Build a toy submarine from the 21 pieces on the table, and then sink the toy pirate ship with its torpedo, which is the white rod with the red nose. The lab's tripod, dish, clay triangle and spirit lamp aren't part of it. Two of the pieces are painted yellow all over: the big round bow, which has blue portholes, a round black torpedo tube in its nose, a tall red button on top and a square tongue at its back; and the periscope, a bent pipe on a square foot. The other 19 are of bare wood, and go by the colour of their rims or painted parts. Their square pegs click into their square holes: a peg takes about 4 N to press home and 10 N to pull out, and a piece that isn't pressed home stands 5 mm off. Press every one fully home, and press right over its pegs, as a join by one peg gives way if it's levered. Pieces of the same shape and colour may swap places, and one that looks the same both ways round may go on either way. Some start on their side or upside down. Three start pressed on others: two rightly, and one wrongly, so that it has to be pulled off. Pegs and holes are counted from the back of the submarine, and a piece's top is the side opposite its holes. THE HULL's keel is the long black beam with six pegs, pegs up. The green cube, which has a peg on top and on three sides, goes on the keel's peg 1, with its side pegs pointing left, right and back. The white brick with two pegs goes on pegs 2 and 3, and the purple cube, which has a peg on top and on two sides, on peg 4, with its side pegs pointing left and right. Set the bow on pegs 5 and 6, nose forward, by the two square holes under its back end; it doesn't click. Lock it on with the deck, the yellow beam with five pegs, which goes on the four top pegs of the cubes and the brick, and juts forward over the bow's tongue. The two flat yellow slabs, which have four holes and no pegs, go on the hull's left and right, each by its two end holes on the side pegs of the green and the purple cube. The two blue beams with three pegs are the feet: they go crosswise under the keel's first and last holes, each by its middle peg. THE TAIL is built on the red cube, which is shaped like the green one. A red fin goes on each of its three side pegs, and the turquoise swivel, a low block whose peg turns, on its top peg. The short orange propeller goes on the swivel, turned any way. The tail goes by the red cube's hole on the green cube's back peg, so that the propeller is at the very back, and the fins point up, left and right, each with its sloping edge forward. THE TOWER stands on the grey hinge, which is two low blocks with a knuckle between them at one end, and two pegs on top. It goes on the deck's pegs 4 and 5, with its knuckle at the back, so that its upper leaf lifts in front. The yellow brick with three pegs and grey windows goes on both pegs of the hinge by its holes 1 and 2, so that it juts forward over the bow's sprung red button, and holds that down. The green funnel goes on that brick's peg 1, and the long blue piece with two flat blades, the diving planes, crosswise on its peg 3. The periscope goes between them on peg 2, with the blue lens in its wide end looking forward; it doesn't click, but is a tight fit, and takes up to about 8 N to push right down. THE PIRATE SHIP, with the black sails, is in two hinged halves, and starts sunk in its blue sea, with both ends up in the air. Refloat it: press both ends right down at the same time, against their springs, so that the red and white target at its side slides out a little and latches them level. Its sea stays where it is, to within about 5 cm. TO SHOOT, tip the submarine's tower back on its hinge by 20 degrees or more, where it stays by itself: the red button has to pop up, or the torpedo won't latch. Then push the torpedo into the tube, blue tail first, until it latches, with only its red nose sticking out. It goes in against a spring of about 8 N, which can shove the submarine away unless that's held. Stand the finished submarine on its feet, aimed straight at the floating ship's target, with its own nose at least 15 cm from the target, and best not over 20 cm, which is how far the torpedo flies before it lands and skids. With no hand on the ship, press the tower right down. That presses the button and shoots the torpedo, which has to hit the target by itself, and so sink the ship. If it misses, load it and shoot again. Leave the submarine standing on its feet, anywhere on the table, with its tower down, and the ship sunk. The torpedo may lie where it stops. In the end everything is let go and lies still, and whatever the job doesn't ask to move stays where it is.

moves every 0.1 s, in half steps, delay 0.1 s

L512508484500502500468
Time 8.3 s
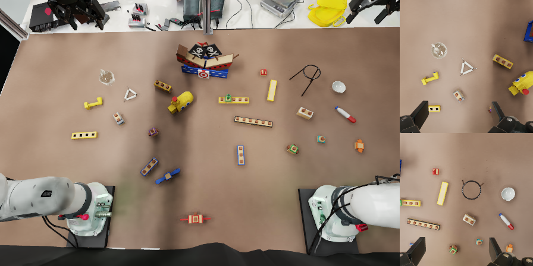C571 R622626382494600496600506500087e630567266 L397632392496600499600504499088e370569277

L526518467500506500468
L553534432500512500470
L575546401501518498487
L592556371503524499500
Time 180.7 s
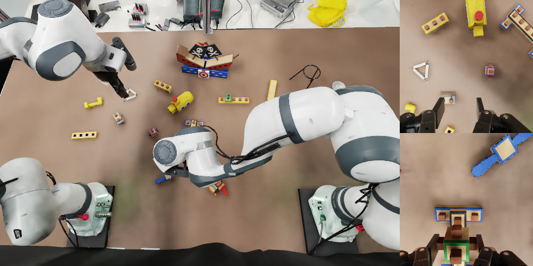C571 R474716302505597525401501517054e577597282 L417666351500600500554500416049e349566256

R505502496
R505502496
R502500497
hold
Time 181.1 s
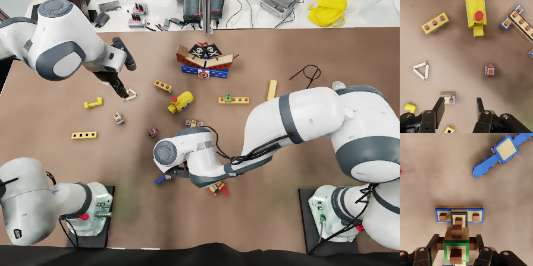C571 R474716302505597525402501517054e577597282 L417666351500600500554500416049e349566256

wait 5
R498502499e500500500
R500502500e499502502
Re499502502
Re499502502
hold
hold
hold
hold
R502510501
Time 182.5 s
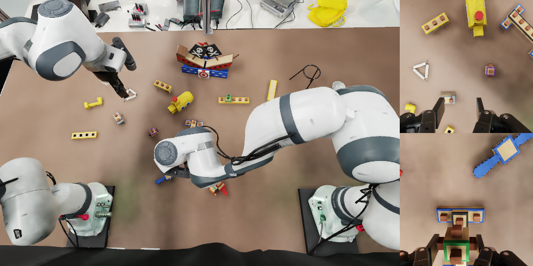C571 R474716302505597525401501517054e577596282 L417666351500600500554500416049e349566256

R502518501
R500522500
R500526500
R497526501
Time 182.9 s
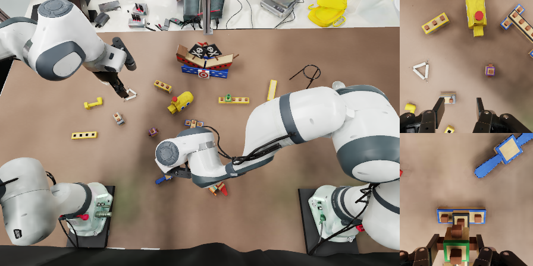C571 R475717302505597525401501517054e577596282 L417666351500600500554500416049e349566256

R494528501
R493526500
R492526502
R490524501
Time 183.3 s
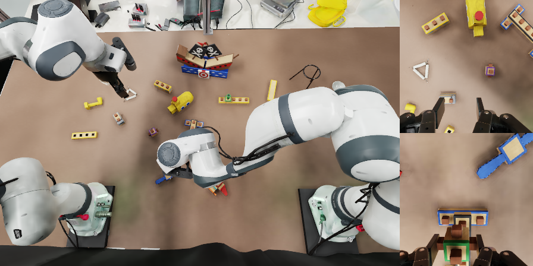C571 R476719301505597525401501517054e577597282 L417666351500600500554500416049e349566256

R490524501
R490522501
R490520501
R490520501
